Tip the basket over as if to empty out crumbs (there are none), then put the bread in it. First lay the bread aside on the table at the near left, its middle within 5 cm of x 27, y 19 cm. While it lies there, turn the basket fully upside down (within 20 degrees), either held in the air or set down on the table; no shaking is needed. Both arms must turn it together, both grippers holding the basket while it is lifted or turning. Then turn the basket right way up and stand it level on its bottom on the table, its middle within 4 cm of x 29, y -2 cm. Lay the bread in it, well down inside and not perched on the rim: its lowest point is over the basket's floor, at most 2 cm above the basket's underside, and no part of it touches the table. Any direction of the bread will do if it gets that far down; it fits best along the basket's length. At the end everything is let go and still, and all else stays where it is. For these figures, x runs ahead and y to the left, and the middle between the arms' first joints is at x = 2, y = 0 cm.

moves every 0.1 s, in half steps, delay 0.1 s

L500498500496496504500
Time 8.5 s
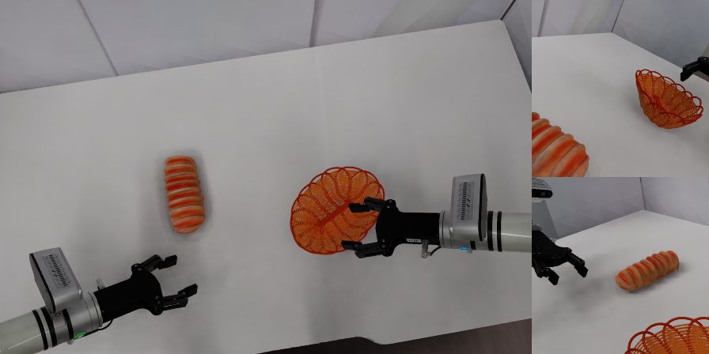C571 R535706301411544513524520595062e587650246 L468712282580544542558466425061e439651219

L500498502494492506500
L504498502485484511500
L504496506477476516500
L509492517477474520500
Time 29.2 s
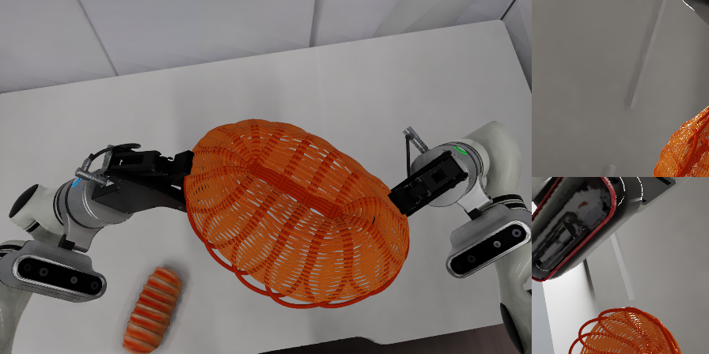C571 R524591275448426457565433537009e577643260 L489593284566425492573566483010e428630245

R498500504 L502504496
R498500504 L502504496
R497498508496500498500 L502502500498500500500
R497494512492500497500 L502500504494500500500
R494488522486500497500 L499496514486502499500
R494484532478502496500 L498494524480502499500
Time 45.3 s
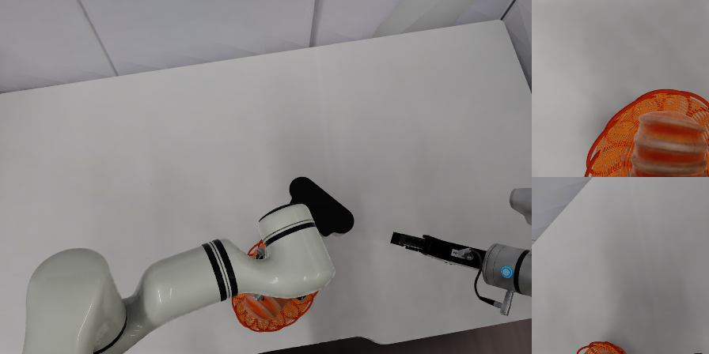C571 R554701294436568536571570494035e630600243 L507716280498600503577503437051e461623258

L498514502e506492504
L498512502e506488506
L500508502
L500506502
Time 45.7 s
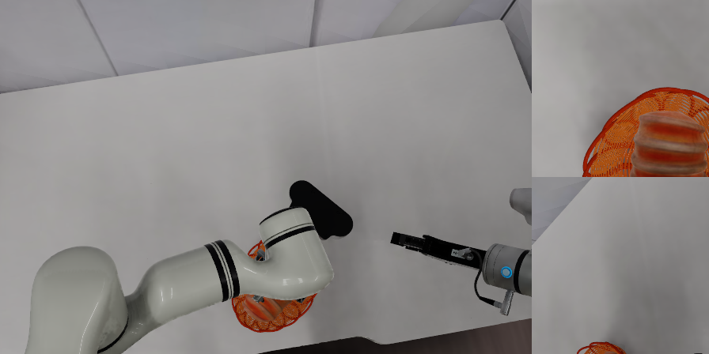C571 R554701294436568536571570494035e630600243 L507719280498600503577503437051e461623258

L500504500
hold
hold
hold
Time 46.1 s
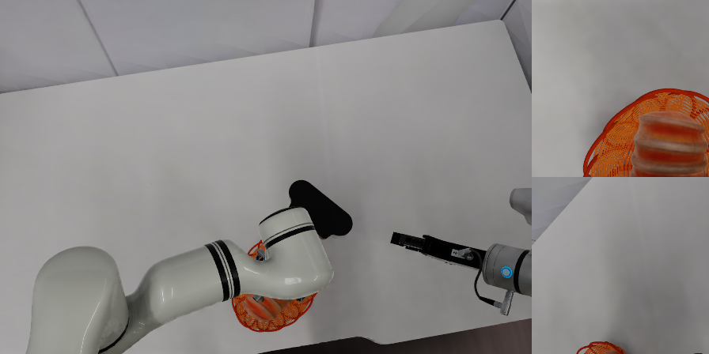C571 R554701294436568536571570494035e630600243 L507719280498600503577503437051e461623258

L498502500500500502514
L498502500500500502511
L500500500500500500509
hold
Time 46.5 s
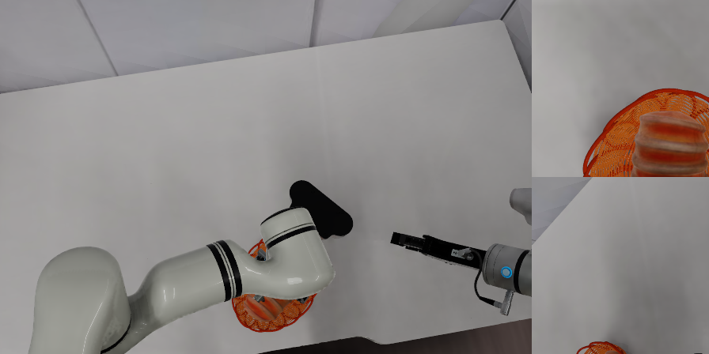C571 R554701294436568536571570494035e630600243 L507719280498600503578503437059e462623258

hold
hold
hold
L498484500
L498470500
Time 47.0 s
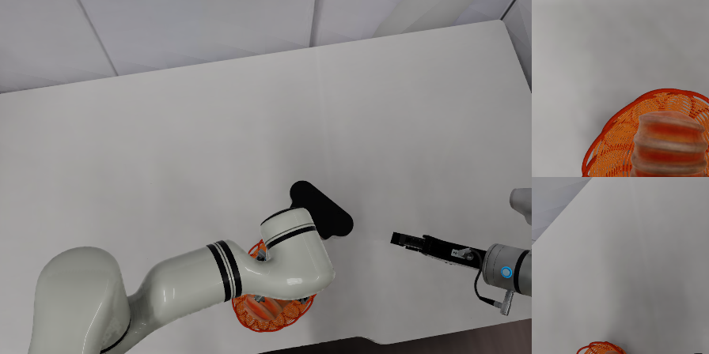C571 R554701294436568536571570494035e630600243 L507719280498600503577503437060e461622258

L490436499
L480408499
L446412498
L416426494
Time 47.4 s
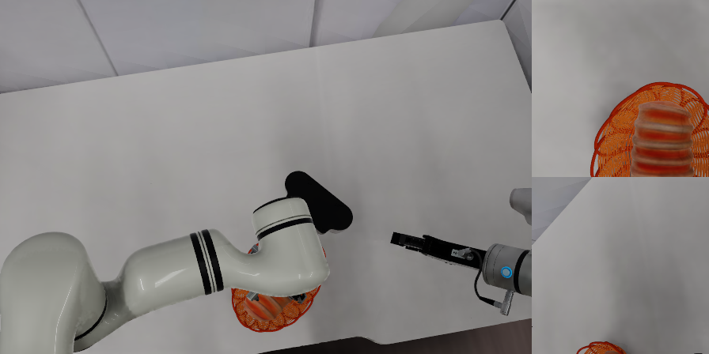C571 R554701294436568536571570494035e630600243 L504706279498600503577503436060e455617261

L393460489
L388482490
L401498487
L417500488
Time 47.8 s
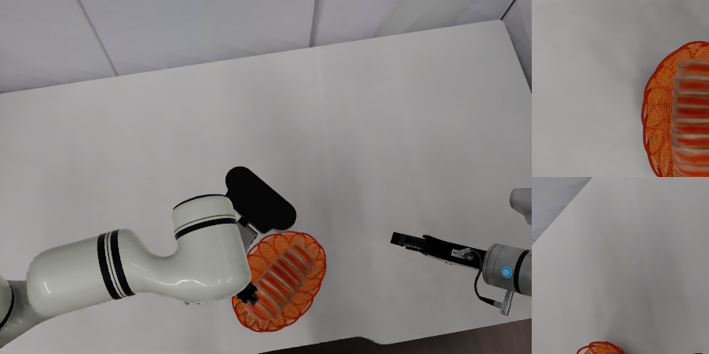C571 R554701294436568536571570494035e630600243 L485698277498600503577503436060e437613259

L447502490
L466502494e473508482
L488500495e489510491
L496500502
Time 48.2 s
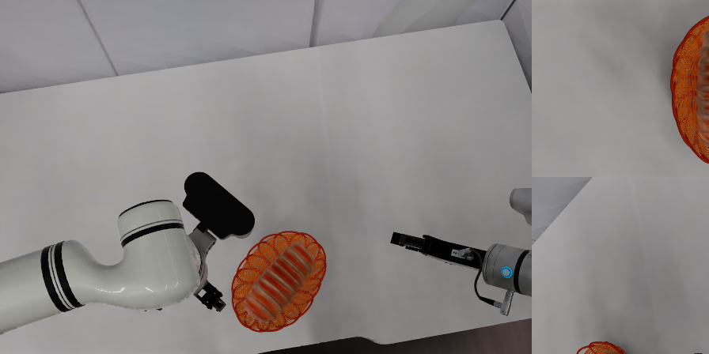C571 R554701294436568536571570494035e630600243 L475698275498600502577503437060e428613255

L502498504
L502498504
L500498504
L502500504
L500500504
hold
